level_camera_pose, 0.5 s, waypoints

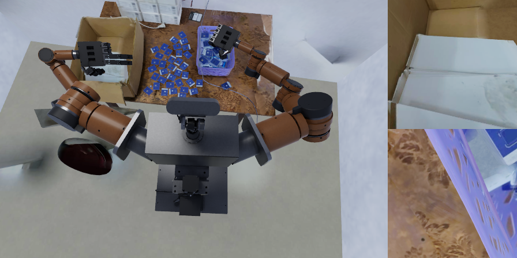R 169 1268 929, 14 98 14, 34 8 -94, 23, tips -90 -77 146, -108 -125 140, -58 -110 138, -37 -90 44, -18 -109 36. L -496 1162 743, 0 96 30, 78 -18 60, 151, tips -94 46 167, -183 208 115, -159 232 111, -37 91 43, -18 109 35. Camera 1364, 0 96 28, 100 0 0
R542817482514598514534508406023t500500500i500500500m500500500r500500500l500500500 L376790436500596530578482560151t500500500i500500500m500500500r500500500l500500500

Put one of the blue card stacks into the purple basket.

R542818482514598514534508406020r500500499 Ll500500499
